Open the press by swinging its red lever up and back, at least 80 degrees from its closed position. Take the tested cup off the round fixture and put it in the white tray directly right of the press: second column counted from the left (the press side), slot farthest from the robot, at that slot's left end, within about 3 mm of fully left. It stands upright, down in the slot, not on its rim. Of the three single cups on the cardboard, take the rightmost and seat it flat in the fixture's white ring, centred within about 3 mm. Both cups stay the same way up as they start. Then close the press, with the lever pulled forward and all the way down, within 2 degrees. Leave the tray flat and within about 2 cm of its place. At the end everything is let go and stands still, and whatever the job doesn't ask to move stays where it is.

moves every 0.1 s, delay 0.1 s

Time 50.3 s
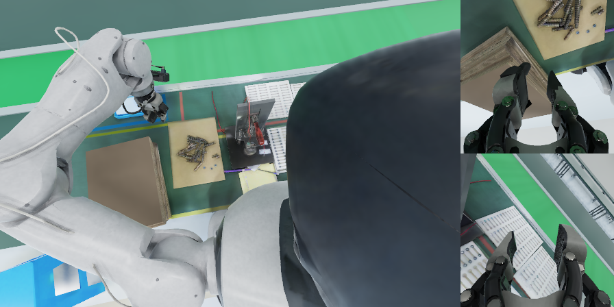C575 R574647331436512576555437556051e628658208 L439650319498599487597499475019e417573253

R488508486509493496500 L515525486504508497500e495496489
R488507486508493496500 L516525486504508497500e496495490
R487506485510492496500 L516525486506509498500
R488506487509493496500 L515524487505509497500
R488507488508493496500 L516525486505509497500
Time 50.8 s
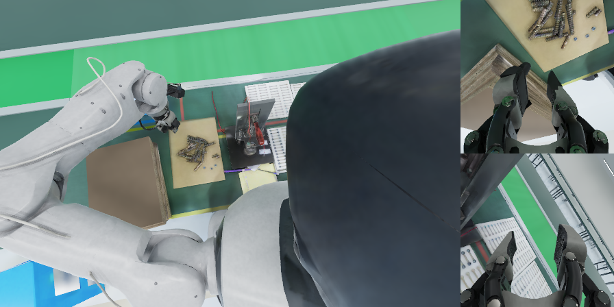C575 R567648325427502569543424548051e633653204 L446662313501600496592498461019e414573249

R487505486510492496500 L517528486506509496500
R489505487509493496500 L516526485504508496500
R488506487509493496500 L516526486504508497500
R487505486511492496500 L518528486505510497500
R488505487509493496500 L516526485504508497500
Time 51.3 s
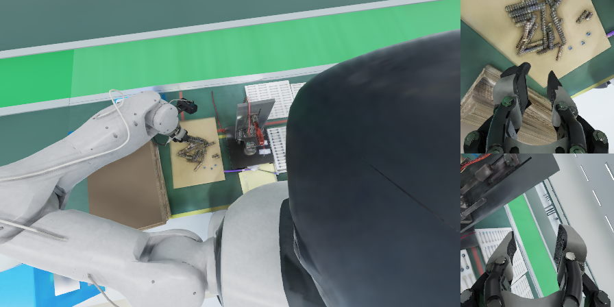C575 R560650317418495557530412536051e636650205 L455676308507599507584498445019e411578245

R489505488509493496500 L516526485504508497500
R487504486510492496500 L518527485506509496500
R489505488509493496500 L516526485504508497500
R488503488510493496500 L515526485504508497500
R487503487511492496500 L518528486506510497500e496518499
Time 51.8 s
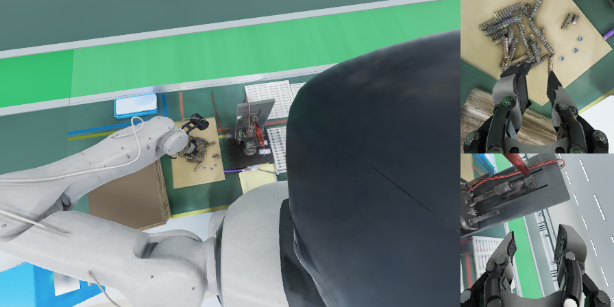C575 R555651312412493547521405524051e639649208 L462687303514598515575499434019e409582244

R488503488510493497500 L516526484504508497500e496518499
R487504487511492496500 L509514489501503497500
R484505483514490495500 L503504496
R484504483514490494500
R486504486511492495500e508499513
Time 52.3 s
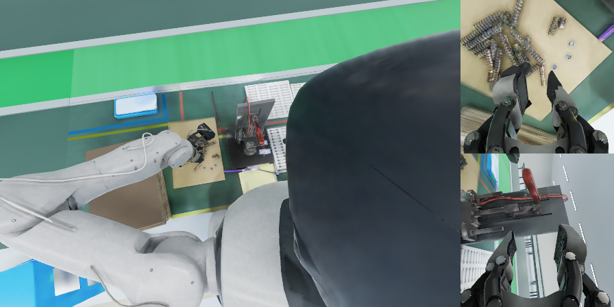C575 R548653304406491532511401505051e641650212 L467695298519596518570500429019e408587244

R489502489510493497500
R494502493505496498500
R495502495504497498500
R494501494505496498500
R494500494505496498500
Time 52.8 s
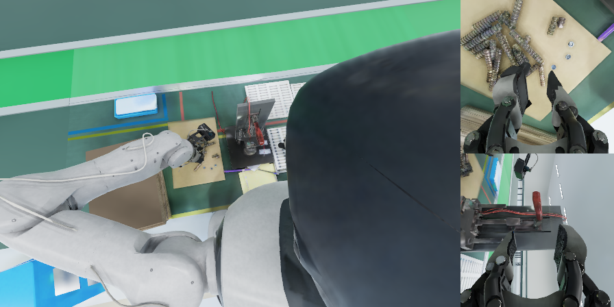C575 R544654299403493522506400492051e643650216 L467695298519596518570500428019e408587244

R495501496504497498500
R496501496504498499500
R496501495504498499500
R496501495503497499500
R496501496503497499500
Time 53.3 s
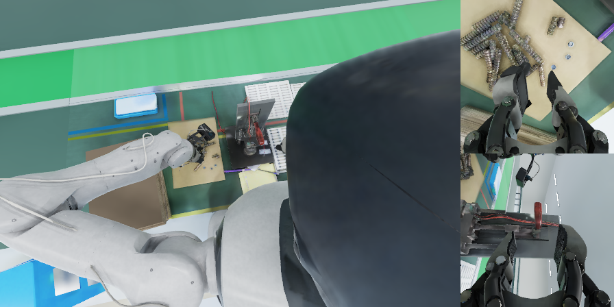C575 R541654297402494517504401486051e643650217 L467695298519596518570500428019e408587244

R498501499
hold
hold
hold
R489498502500500500481
